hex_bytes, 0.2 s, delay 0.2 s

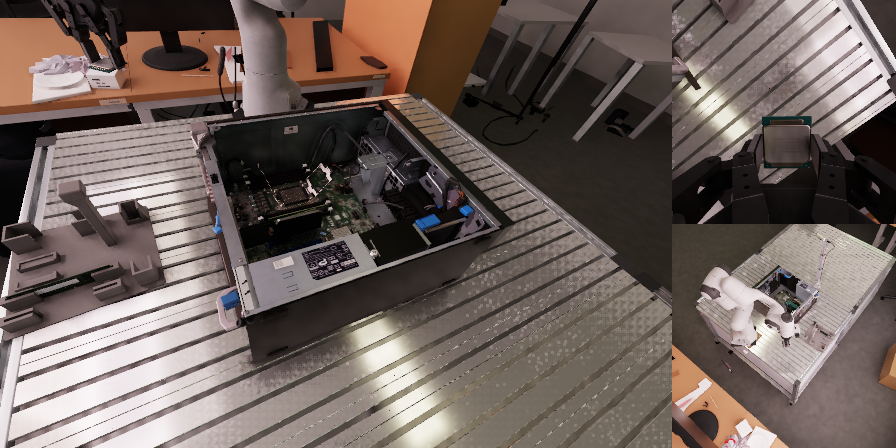R -417 267 615, 0 100 1, -98 0 22, 42. Camera 585, 9 75 65, 99 -12 0

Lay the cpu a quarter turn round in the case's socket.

7D95418047F07FF994FA2
